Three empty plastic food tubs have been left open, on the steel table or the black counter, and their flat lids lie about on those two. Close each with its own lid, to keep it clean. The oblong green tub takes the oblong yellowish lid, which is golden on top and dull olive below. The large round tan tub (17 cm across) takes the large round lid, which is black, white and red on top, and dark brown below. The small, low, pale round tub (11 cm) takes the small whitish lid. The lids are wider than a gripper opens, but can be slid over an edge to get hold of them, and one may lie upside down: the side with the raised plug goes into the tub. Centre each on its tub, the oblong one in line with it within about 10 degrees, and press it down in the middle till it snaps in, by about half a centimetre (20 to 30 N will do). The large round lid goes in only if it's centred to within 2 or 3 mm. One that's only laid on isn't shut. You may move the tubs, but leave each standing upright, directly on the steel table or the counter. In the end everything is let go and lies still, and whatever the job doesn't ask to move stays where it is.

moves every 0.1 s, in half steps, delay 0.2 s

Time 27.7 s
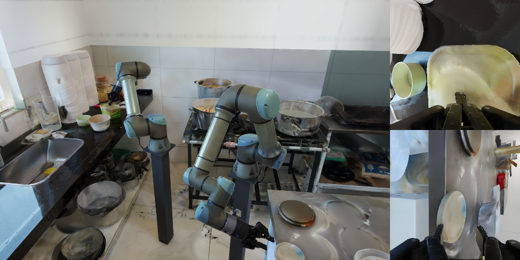C527 R575725432588547491547412494049 L313705773456582464563557554001

L499510498
L499512498
L501512497
L501512497
L501512497
L501512497
L501514497
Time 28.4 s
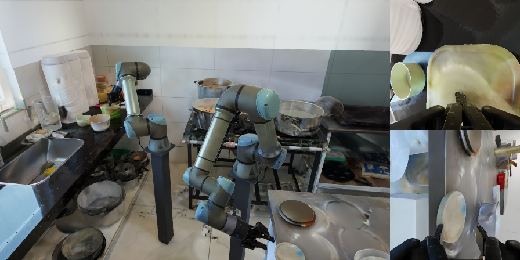C527 R575725432588547491547412494049 L313706773456582464562557554000

L501514497
L501514497
L501510497
L501510497
L501510497
L500500500
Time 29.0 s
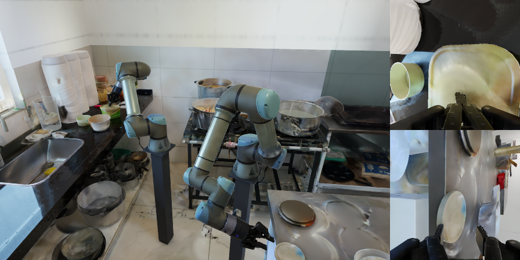C527 R575725432588547491547412494049 L313707773456582464562557554000

hold
hold
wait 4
R500514500498500486500 L502482499
R502526499496500473500 L504464500
R505552497492498446500 L533436500498500505540
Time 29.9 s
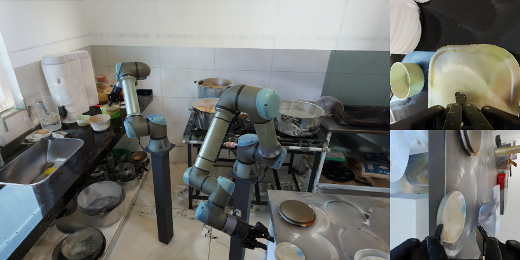C527 R576725432588546491545411494049 L313707773457582463563557553000

R509566496491498429500 L561422502495500509540
R523564493491500435500 L605424501490502516540
R539546495496500453500 L625436502486500518534
R551522496497500479460 L643440503485500520521
R550512494498500492460 L642440501484500518508
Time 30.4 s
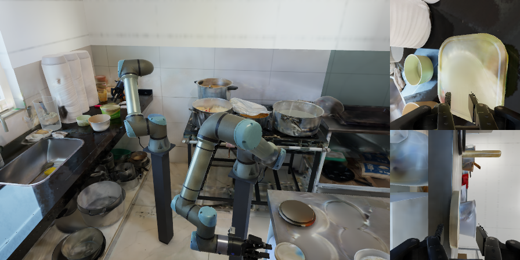C527 R579737432599504489504400499049 L329693773451576458558565549040

R531502496500500500460 L640440500486502518500
R514500498500500500468 L635444500486502518500
R502498499500498500485 L601456503492500515500
R503500501500500500489 L572468503494500510500
R503500501500500500489 L532484502
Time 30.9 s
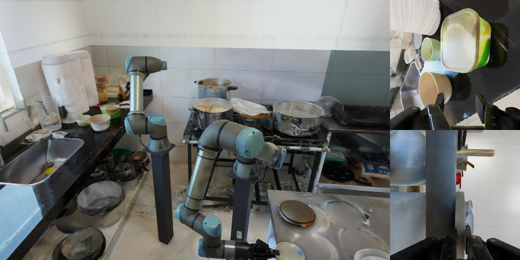C527 R585738431599500489500400500012 L359681773441563450548577541048

R500500500500500500489 L516492501
hold
hold
hold
hold
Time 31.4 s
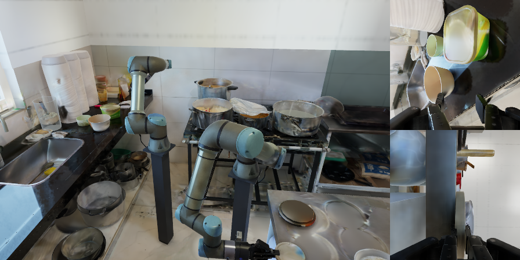C527 R586738431599500490500400500012 L363679773440562449547579540048

R499484503 L514498487
R496466506 L528498475498500501500
R473452533500496500490 L560496440496498502500
R453452555499494498490 L582496417495498503500
R427458588501490497490 L599496391495498503500
R418462601501488497490 L597496387495498504500
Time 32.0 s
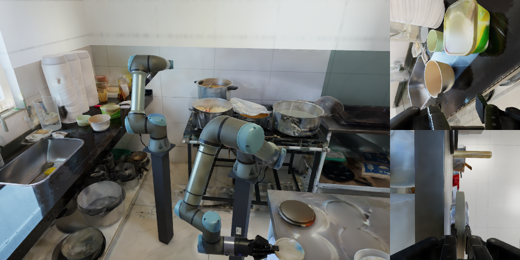C527 R582732436600500492500400500012 L372679764440560448546580539048

R410466614501486497490 L594496382495498504500
R411466615499486498490 L594496382495498504500
R411466615498488496490 L594496382495498504500
R411464615499488498490 L594496382
R411464615501488497490 L594496380497500504500
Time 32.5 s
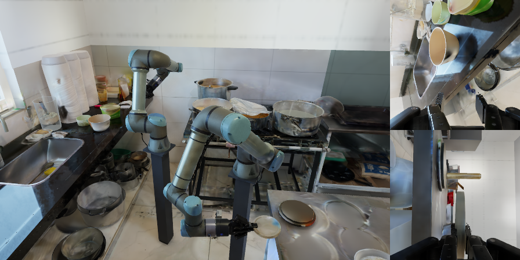C527 R562724460600498502498400500012 L393679738439556445543583536048

R411466615499488498490 L594498382497502504500
R410466614499490498490 L595498384496502506500
R410466614499490498490 L598498385
R410466614500490500490 L598498385497502504500
R411468615500490500490 L598498385499502503500
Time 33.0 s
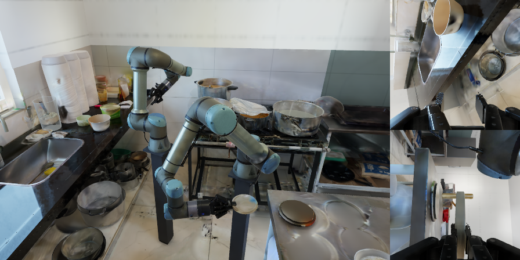C527 R542716486599496510496400500012 L415678712436553444540585534048

R412466617500490500490 L596498386497504504500
R412466617500490500490 L595500384
R412466617500490500490 L594500382497504504500
R414468616501490502490 L594500382
R415466618501490502490 L592500381499502503500
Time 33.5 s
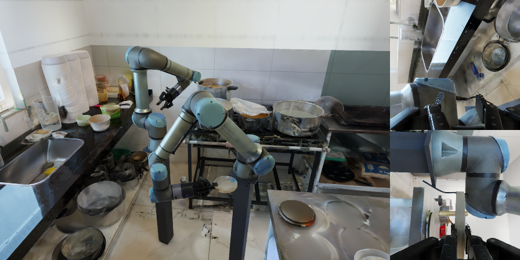C527 R523708512598496519496400500012 L437678685434551444539586532048

R415466620499490503490 L592500381499502503500
R415466620498490501490 L590500377
R415468620498490501490 L590498377497502504500
R415468618499488503490 L588498378
R415470620499490503490 L589498380499502503500
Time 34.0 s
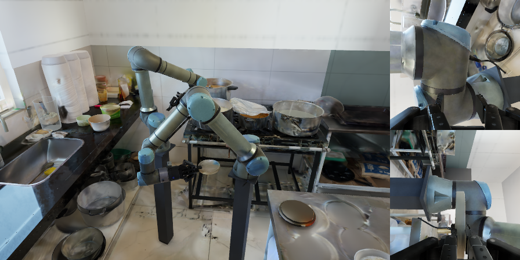C527 R503701539596497526497400500012 L458678658432549445538587531048

R415470620499490503490 L588498378
R415470620498490501490 L590498377501502502500
R420470616499488503490 L588498378
R424470614499490503490 L591496379499502503500
R443478589501492502490 L590496377
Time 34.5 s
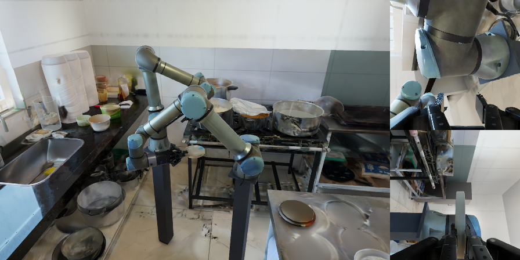C527 R484694566594500535499400500012 L478678631431548446537588530048

R459484564 L589496376
R484494527 L583498376500502500500
R493498512 L577498377
L555500405
L536500432
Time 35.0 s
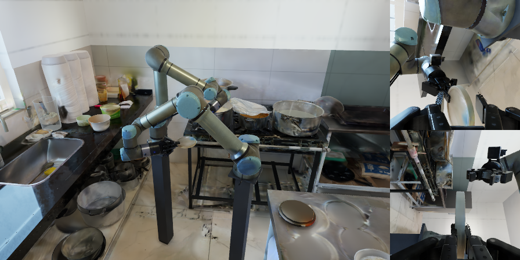C527 R476690579593500538500400500012 L497677603430547447537588529048

L515500471
L508498485
hold
hold
hold
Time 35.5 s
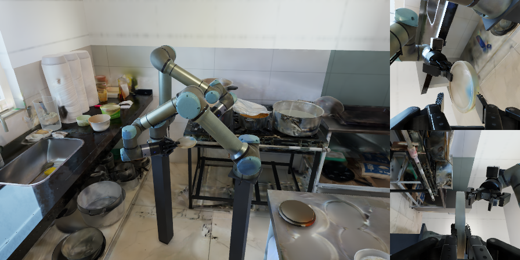C527 R476691579592500538500400500012 L501677595430547447537588529048

hold
L499512498491502509500
L498524496484502518500
L497550493468500540500
L495566489459500553500
L482560480462500547500
L469542473474500530500
L461518470490500511460
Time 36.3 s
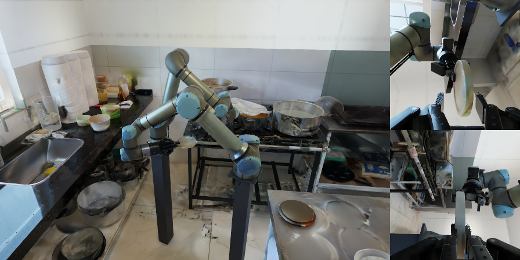C527 R476691579592500538500400500012 L500687593420512440510599507048

L462512472495500504460
L476502483500500500460
L488500493500500500469
L500498500500500500485
L500500500500500500488
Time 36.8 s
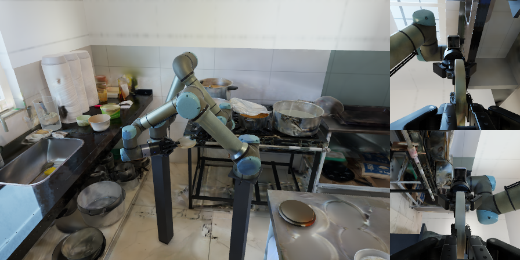C527 R476691579592500538500400500012 L494689587420505440505600502012

L501500502500500500488
L501500502500500500488
R500500500500500500540
R499500498500500500540
R483500493500500500540
R466500485500500500530
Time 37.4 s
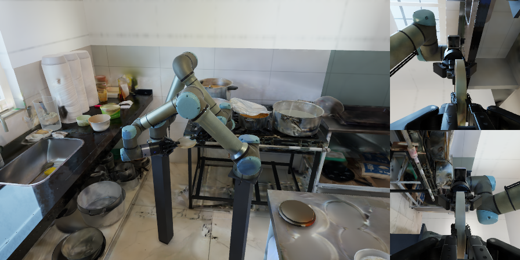C527 R476690579592500538500400500023 L494689588420505440505600502012

R457498465501498502517 L511500515499500498490
R462498452502498504500 L522498527500500496490
R500496420502494510500 L511500555500504476490
R533496402504494514500 L490504571497508457490
R573496383505490520500 L471514593499510434490
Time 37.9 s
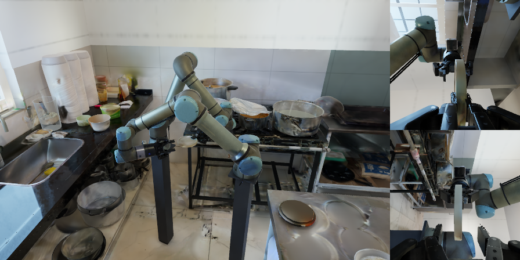C527 R469690571592502539502400499053 L496689592420508440509600502012

R585498384506492522500 L469524601504510425490
R603504391504492522500 L472534613512506419490
R610510401502492523500 L478540617514506418490
R622518416500492524500 L484546629520504422490
R626522425499494527500 L486548637524504424490
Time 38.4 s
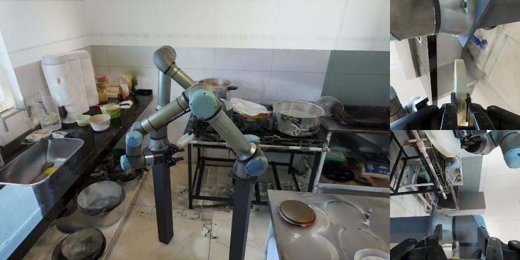C527 R489691546588515545518402496053 L490695615434554448562579504012

R632526437499496527500 L477546646528502433490
R635526444498498528500 L470542647530504442490
R639528452497498526500 L453536644530506457490
R639528452495498527500 L444534642528508467490
R639530452495498527460 L425526635525510479490
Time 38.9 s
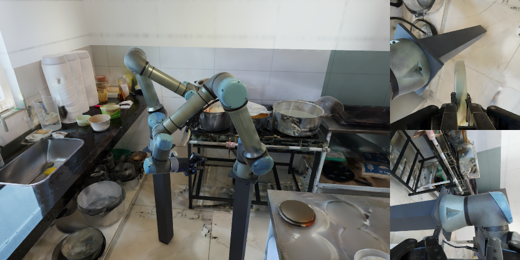C527 R519697532582533548538408498053 L484705647469589465592537513012

R638528450493498528460 L415524629524512486490
R637528448492498526460 L401514618522514494490
R636528446491496527464 L391512612520516499490
R636528446491496527481 L383502602513516505490
R638526445489496528488 L375498595511514508490
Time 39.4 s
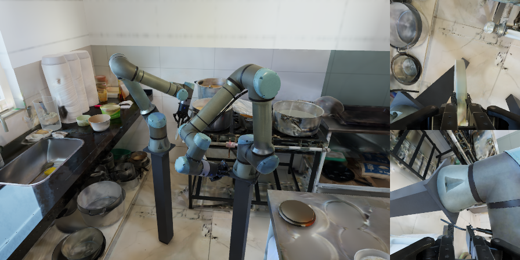C527 R550703521572551547556417503012 L464710676476596485596525510012

R635524444486496527500 L370488584505514511490
R637524444483494526500 L365482580503512512490
R636524446483494524500 L365476575502512513490
R639524447483492524500 L364472573501508511490
R638522450478494524500 L365466571500506509490
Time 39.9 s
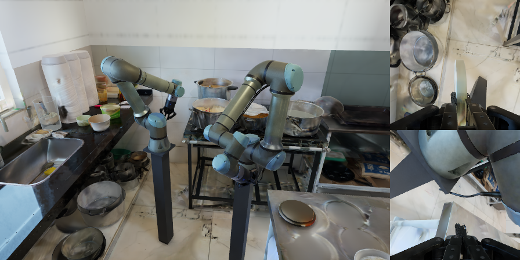C527 R581709508558569543571431514001 L435708696468594493595532501012

R640522449475492523500 L364462569500504509490
R641522451474494519500 L365458571503502507490
R641522451474494519500 L368458572506500508490
R639518458472498516500 L366458573508496507490
R636514464470498512500 L367458570509496509490
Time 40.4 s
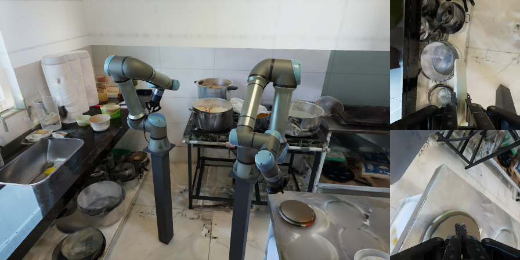C527 R612714496543585531581448529001 L404699712461592495592539499012

R605508479478500504500 L364458567511494510490
R574504489486498502500 L363460565512494512490
R532500498 L360462560513492514490
R515500499 L359464558514494515490
L355466554513494518490
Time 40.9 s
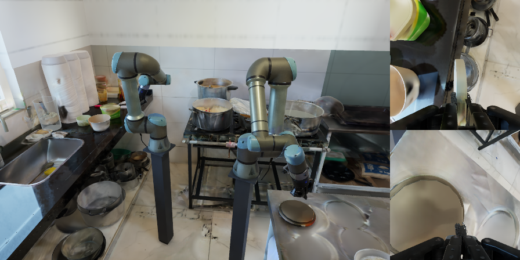C527 R634716492538591518583458537001 L374690727454589501588546507012

L353468550511494519490
L350472543509492523490
L350476538508492525490
L346486531505492529490
L347490527503492530490
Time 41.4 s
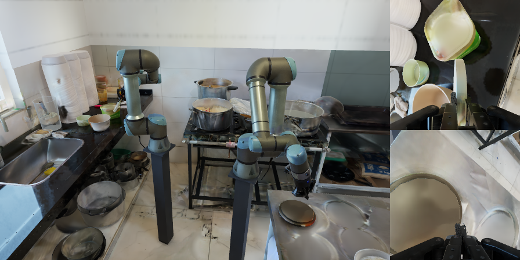C527 R634716491538591518583458537001 L341683738440580505579559516012

L345504518498490532490
L345512514494490534490
L347534500487488537490
L352544491481488540490
L369566476474486539490
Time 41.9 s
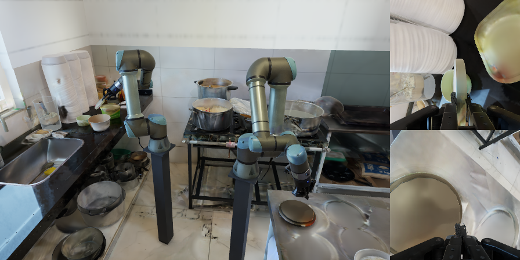C527 R634716491538591517583458537001 L309683742423564500563575520012

L384576466472486538490
L422568466475488527490
L449550471483490519490
L481522487493496508490
L492510493
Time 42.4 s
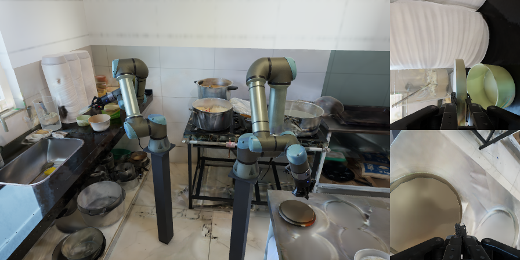C527 R634716491538591517583458537001 L283697736409538481537593508012

hold
hold
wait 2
R513510509 L496506500
R528522518 L489512501
R562552537500502500500 L484522499499500503490
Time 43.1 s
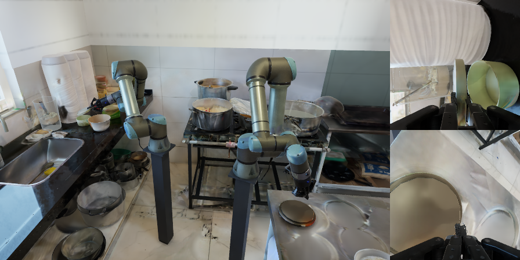C527 R634716491538591517583458537001 L282699735409536481535593508012

R582574547 L481528498
R575586546 L483528497499502503490
R550584531 L483526497
R523570516 L490522498499502503490
R511562510 L493518499
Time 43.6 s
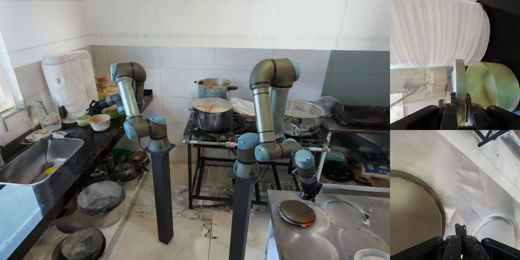C527 R648731499538591516583459537001 L278704735408535481534594507012

R488534497 L498514501
R471516490 L500514500
R448500478 L500514500499500503490
R438500476 L500512500
R432502473 L500510500
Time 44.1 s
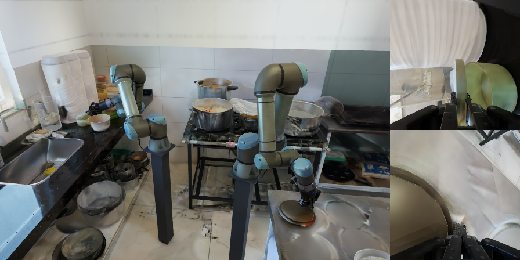C527 R645738498538591517583458537001 L277707735408534481533594507012

R432502473 L501504502
R440502476 L501502502500500500514
R448500480 L501502502500500500508
R473482491 L501502502500500500517
R492464497 L500502500500500500509
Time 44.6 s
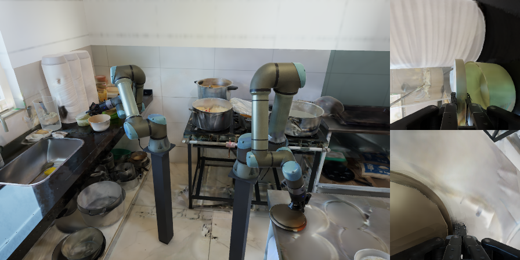C527 R631738492538591517583458537001 L277708735407533481532594506020

R491444500502504495500 L500502500500500500518
R479436499502506490500 L498500501500500500511
R439452487504514476540 L498500501500500500518
R409474481507520468540 L497500499500500500510
R375496475511526457540 L499502498500500500509
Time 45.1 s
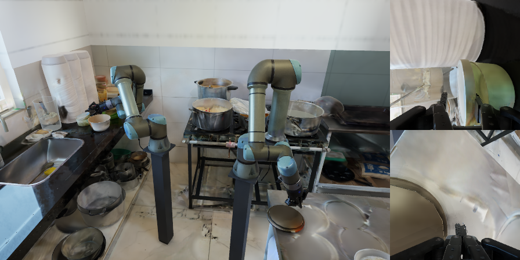C527 R626727491544588516582453534001 L277708735407533481532595507038

R369496476510528455535
R361496473510530451522
R362494470511530453509
R367496472510528455500
R374496473509526458500
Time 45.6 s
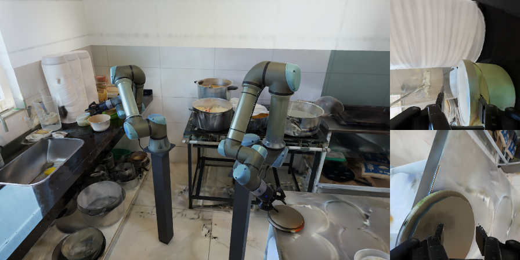C527 R597726485575566510565425513049 L277708735407533481532595507047

R408498484507520468500
R436498486505512478500
R476500496502506490500
R488500499
hold
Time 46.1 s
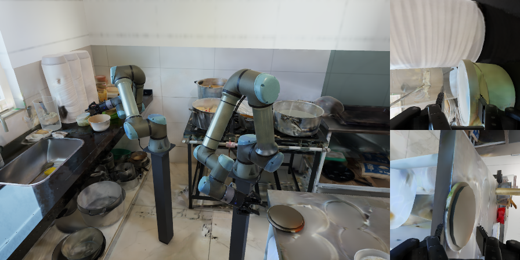C527 R577726481588547501547412501049 L277708735407533481532595507047

hold
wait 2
R504512498502500486500 L512498503
R508524498501500471500 L524496504
R517550494502498444500 L539492508
R523564493501500427500 L542488509499500498500
